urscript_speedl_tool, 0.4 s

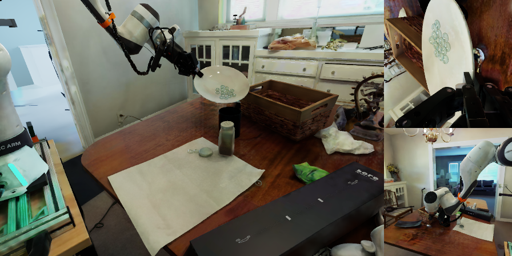R 21 189 837, 74 64 -23, -43 70 57, 8. Camera 382, -3 46 89, 100 6 0

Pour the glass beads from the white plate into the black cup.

speedl(in_tool([0.016, -0.027, 0.001, -0.10, -0.05, 0.13]), a=5)
rq_move(254)
